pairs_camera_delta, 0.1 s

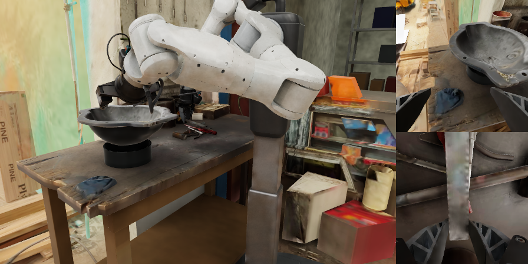R -65 -65 1449, -7 93 35, -61 24 -75, 23. L -200 -67 754, -46 35 81, 83 -16 54, 80. Camera 416, 0 -96 -29

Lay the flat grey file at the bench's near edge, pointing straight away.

R: position x=+5 y=-3 z=-5 rotation rx=+0.0 ry=+0.1 rz=+0.1 grip=-23
